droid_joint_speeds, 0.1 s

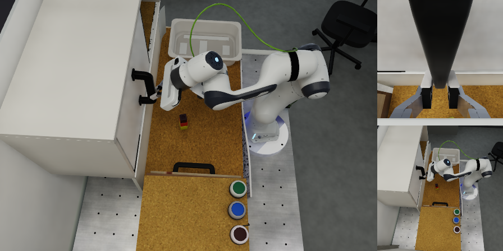R joints -10 -31 23 -123 2 138 59, 524 151 386, 70 0 -71, 0 -100 0, 19. Camera 363 758 1357, 1 -44 -90, -100 -5 1

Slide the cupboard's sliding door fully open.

[0.07, -0.09, -0.50, -0.17, 0.15, 0.05, -0.54, 1.00]
